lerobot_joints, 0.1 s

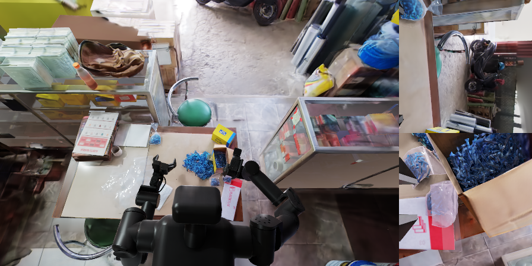R joints -30 -44 51 -100 -137 31 -85, 372 -188 119, -1 0 -100, -30 -95 0, 39. L joints 20 9 -2 -107 7 10 -5, 466 210 160, 95 -18 -24, -18 -98 4, 107. Camera -13 -4 1361, 48 1 -88, 5 -100 2
{"right_j1.pos": -29.9, "right_j2.pos": -44.2, "right_j3.pos": 50.7, "right_j4.pos": -99.9, "right_j5.pos": -137.4, "right_j6.pos": 30.7, "right_j7.pos": -85.3, "right_grip.pos": 36, "left_j1.pos": 19.5, "left_j2.pos": 8.7, "left_j3.pos": -2.3, "left_j4.pos": -107.1, "left_j5.pos": 7.4, "left_j6.pos": 9.6, "left_j7.pos": -5.5, "left_grip.pos": 100}

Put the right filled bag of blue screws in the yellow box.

{"right_j1.pos": -34.9, "right_j2.pos": -45.6, "right_j3.pos": 57.4, "right_j4.pos": -97.8, "right_j5.pos": -137.7, "right_j6.pos": 31.3, "right_j7.pos": -80.6, "right_grip.pos": 74, "left_j1.pos": 19.5, "left_j2.pos": 8.7, "left_j3.pos": -2.3, "left_j4.pos": -107.1, "left_j5.pos": 7.4, "left_j6.pos": 9.6, "left_j7.pos": -5.5, "left_grip.pos": 100}
